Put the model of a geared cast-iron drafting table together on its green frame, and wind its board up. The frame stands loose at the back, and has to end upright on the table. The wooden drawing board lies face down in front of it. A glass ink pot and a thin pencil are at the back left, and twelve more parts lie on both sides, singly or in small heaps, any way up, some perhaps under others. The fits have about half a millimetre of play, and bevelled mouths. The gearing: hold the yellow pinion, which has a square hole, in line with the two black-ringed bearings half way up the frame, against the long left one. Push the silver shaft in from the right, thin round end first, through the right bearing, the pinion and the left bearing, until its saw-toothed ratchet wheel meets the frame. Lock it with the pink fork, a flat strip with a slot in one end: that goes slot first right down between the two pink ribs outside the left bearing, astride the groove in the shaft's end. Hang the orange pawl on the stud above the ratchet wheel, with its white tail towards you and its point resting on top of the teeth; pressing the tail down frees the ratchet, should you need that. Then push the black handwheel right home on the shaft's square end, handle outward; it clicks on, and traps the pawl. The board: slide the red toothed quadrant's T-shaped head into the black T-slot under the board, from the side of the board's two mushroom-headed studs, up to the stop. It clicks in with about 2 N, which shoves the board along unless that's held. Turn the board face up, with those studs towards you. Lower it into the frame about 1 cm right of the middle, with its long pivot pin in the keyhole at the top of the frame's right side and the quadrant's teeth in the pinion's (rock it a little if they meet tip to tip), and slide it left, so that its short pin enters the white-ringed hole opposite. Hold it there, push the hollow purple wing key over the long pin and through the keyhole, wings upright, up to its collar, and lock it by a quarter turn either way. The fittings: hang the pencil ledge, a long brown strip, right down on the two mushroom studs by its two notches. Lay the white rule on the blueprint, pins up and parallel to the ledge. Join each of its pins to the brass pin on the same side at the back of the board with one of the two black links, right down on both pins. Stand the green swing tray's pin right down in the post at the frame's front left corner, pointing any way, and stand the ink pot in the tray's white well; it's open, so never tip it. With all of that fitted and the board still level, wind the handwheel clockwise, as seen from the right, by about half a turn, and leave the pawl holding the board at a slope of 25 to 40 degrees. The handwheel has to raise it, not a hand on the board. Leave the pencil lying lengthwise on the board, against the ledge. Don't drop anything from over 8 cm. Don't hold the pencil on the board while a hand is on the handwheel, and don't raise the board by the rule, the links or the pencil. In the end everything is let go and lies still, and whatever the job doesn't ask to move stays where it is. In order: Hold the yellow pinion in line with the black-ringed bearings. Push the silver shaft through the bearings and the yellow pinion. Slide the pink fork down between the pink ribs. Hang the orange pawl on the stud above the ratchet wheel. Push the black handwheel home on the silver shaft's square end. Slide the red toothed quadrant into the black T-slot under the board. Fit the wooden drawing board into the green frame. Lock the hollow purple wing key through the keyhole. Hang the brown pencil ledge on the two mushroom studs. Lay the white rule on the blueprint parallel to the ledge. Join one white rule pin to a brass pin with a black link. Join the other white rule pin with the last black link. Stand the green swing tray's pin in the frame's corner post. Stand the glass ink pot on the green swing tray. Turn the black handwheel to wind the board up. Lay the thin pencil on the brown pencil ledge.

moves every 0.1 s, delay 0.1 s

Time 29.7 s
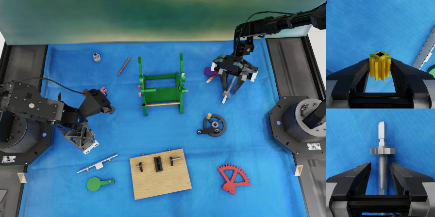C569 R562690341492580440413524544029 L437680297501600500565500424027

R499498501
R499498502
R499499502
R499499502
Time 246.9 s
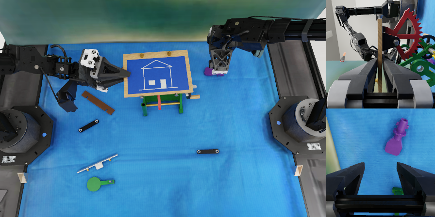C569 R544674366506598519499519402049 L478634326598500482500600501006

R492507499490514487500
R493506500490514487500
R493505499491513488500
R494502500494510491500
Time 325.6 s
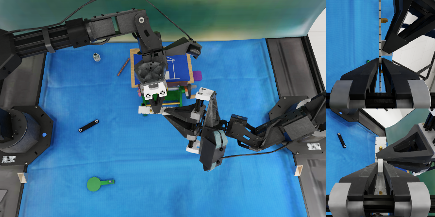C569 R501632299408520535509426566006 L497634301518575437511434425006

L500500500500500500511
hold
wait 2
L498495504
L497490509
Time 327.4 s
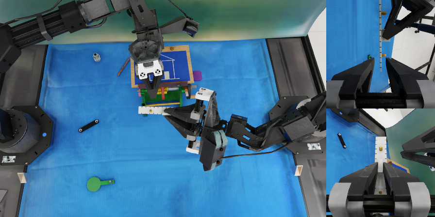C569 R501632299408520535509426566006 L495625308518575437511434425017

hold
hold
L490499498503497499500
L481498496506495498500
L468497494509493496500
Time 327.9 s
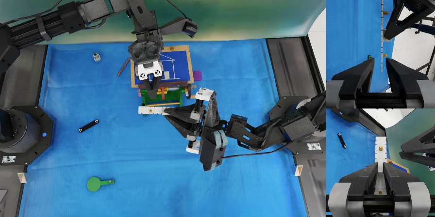C569 R501632299408520535509426566006 L493626308520577439513436424017

L461498492511493496500
L462502492511494496500
L461507490513495498500
L460512489514495499500
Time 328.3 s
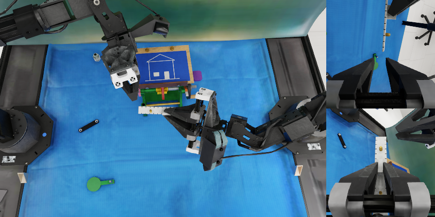C569 R501632299408520535509426566006 L481625306529583452518446418017

L463513490513495500500
L463516493514495501500
L461519495516495501500
L468517496513496501500
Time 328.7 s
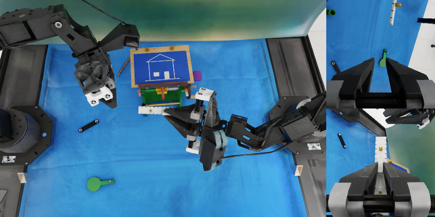C569 R501632299408520535509426566006 L468629303532590469525460412017

L469517497515496500500
L465520500518494500500
L474515500513497500500
L477515503514498498500
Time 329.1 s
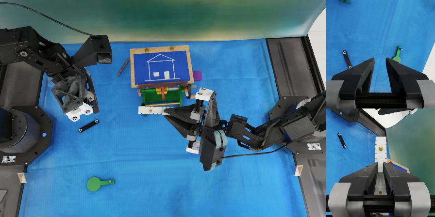C569 R501632299408520535509426566006 L457633302534593486530475408017

L474517507516495497500
L472517508519495494500
L474516509519497492500
L479514511518498489500
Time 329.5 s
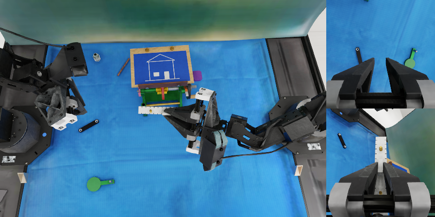C569 R501632299408520535509426566006 L448636304541591506537489408017

L482512511516499488500
R495499506497499499494 L487510509513500490500
R489498512493497499494 L492510507511501493500
R483492524488496498494 L496509504507501497500
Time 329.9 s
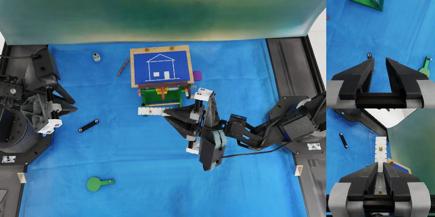C569 R500633300408523532506427568006 L443637307553582520539497408017

R479486532483495499494 L499508502505501500500
R485486524487496500494 L501507502503501501500
R489483526487496500494 L501508502503501502500
R490480527486494500494 L501508501502501502500
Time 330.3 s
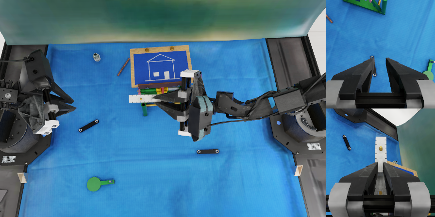C569 R495631308408531523499439579006 L443637307555581521538498408017

R492479527487495500494 L501507502502501502500
R498479533487495500494 L501506501502501502500
R501479532486494499494 L500505501
R503479531487495499494 L500502500
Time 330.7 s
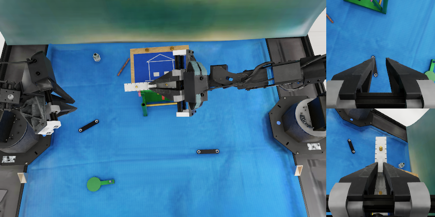C569 R493627318408537510490452587006 L443639308554581522538500408017

R507488535486497498494
R510497534484497496494
R508498525487498497494
R507510523486501497494
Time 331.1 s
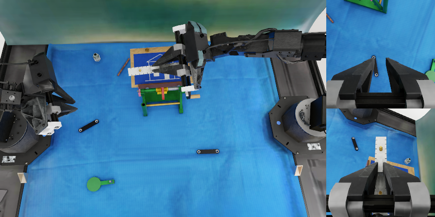C569 R496626330410544501485468593006 L443639308554581522538500407017

R505517518485502497494
R504517515486502498494
R504516516488503498494
R503516511489503499494
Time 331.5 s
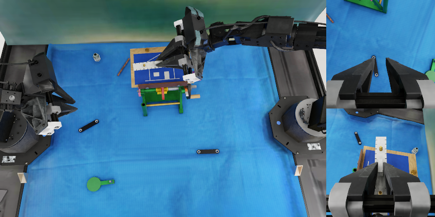C569 R497631335412548496486482597006 L443639308554581522538500407017

R503517510490503499494
R503514508491503499494
R503513507492502499494
R502508504494501499494
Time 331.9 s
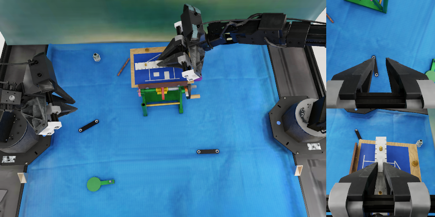C569 R497636338413549494488491599006 L443639308554581522538500407017

R503507504495502500494
R503507504495502500494
R503508505494502500494
R503509505494502500494
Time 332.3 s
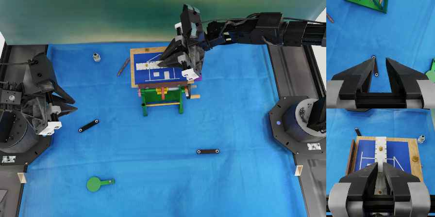C569 R498638339413549493490495599006 L443639308554581522538500407017

R503507504495502500494
R502504503496501500494
R502503501
hold
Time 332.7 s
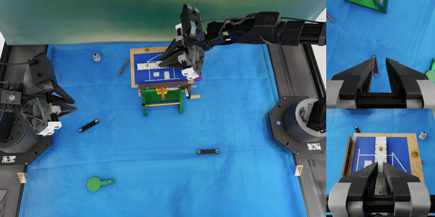C569 R498640340414550492490498600006 L443639308554581522538500407017

hold
hold
R501502501
R501503502498501500494
R501505501498501499494
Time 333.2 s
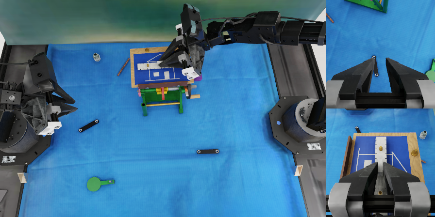C569 R498641340414550492491500600006 L443639308554581522538500407017

R501505500
R501502500
R501500500
hold
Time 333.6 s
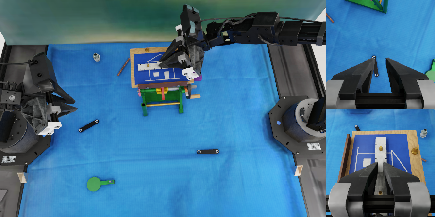C569 R498642340414550492491500600006 L443639308554581522538500407017

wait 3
R500500500
R500503500499500499494
R500503500
R500504500
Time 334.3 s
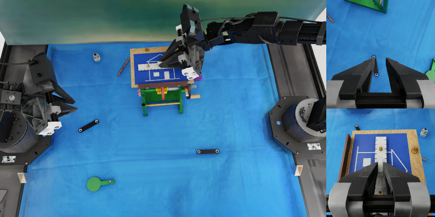C569 R499642340414551492491501600006 L443639308554581522538500407017

R499504499
R499503500
R500502500
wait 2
R500503500
R500502499
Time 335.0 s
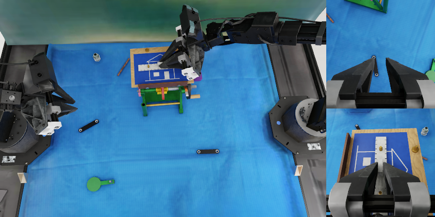C569 R498642340414551492491502600006 L443639308554581522538500407017

R500502499
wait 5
R500501500500500499519
R500502500500500499519
R500500500500500500514
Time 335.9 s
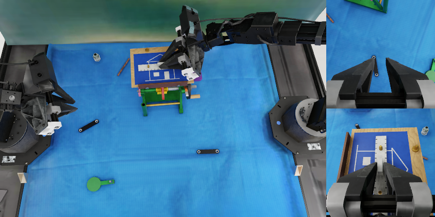C569 R499643340415552491491502600022 L443639308554581522538500407017

R500498500
R499496500
R499496500
R499496500
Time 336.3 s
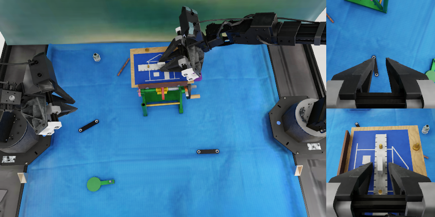C569 R499643340415551491491502600023 L443639308554581522538500407017

R499496500
R500498500
R499497500
R499497500
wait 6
R509494501 L501510500499500504500
R518489502 L502520501498499508500
R524480500499500499500 L502532502497498512505
R525475496499499498500 L500540505496496515505
